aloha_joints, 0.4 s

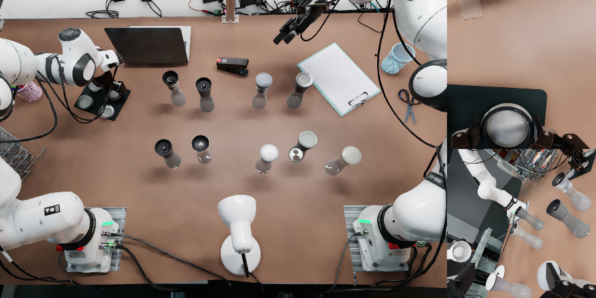R joints -8 57 38 -56 33 78 -55, 567 -154 316, -63 70 -33, 61 18 -77, 89. L joints 17 29 -16 -122 14 148 7, 566 515 22, -1 -1 -100, -30 -95 1, 65. Camera -44 18 1044, 32 2 -95, -1 -100 -2
[0.291, 0.505, -0.287, -2.130, 0.242, 2.590, 0.117, 0.73, -0.131, 0.995, 0.666, -0.979, 0.583, 1.370, -0.966, 1.00]

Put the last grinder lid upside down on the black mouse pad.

[0.277, 0.521, -0.278, -2.111, 0.243, 2.598, 0.108, 0.28, -0.131, 0.987, 0.660, -0.989, 0.585, 1.372, -0.972, 1.00]
